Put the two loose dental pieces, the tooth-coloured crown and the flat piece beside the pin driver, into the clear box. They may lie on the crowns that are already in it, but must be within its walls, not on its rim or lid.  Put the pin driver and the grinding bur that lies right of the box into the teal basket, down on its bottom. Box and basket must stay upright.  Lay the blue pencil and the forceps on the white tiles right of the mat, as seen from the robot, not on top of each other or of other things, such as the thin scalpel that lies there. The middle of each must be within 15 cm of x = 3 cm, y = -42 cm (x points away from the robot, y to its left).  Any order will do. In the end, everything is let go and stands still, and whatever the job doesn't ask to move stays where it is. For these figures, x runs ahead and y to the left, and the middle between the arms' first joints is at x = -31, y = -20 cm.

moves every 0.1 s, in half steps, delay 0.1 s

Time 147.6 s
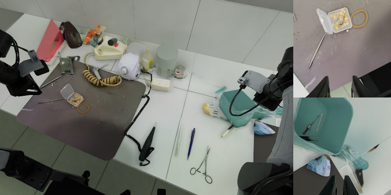C561 R601633326527592529559461571011 L400630332520597515565498424026

R507472495505502496500
R507476495505502496500
R507476497505502496500
R507476495
R507476495505502496500
R507476495505502496500
R507476495
R507476495
R507476495
R507476495
R507476495
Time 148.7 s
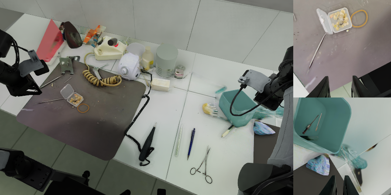C561 R601632326527592530558460571011 L400630332520597515565498424026

R507478495
R506486498
R504494500
hold
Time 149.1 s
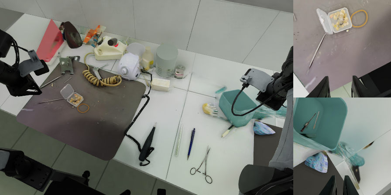C561 R601630325529591531558458570011 L400630332520597515565498424026

hold
hold
hold
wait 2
R502504499
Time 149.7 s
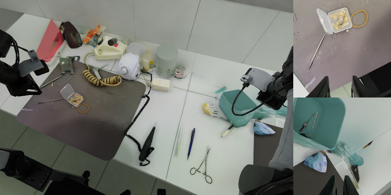C561 R602629326529590532558457569011 L400630332520597515565498424026

R500506500
R500506500
R500506500
R500506500
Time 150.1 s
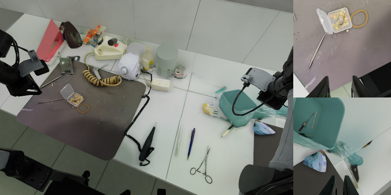C561 R602629326529590532558457569011 L400630332520597515565498424026

R500506500
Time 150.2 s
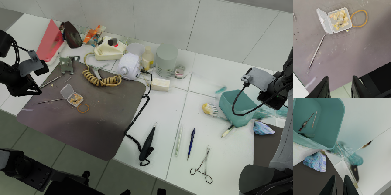C561 R602629326529590532558457569011 L400630332520597515565498424026

done
